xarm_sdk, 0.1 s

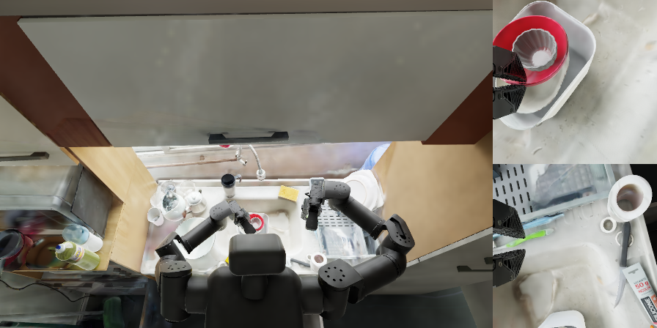R 376 -280 290, -2 -6 -100, 23 97 -7, 16. L 401 28 130, 5 -19 -98, -54 82 -19, 3. Camera -87 10 1509, 54 1 -84, 0 -100 -1
right.set_servo_cartesian([376.0, -280.1, 289.7, -176.2, -0.4, 166.8])
right.set_gripper_position(142)
left.set_servo_cartesian([400.9, 28.2, 130.4, -168.9, -3.4, -147.2])
left.set_gripper_position(24)

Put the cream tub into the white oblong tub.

right.set_servo_cartesian([376.0, -280.2, 289.6, -176.2, -0.3, 166.8])
right.set_gripper_position(150)
left.set_servo_cartesian([397.0, 29.4, 126.5, -168.5, -3.7, -144.7])
left.set_gripper_position(0)
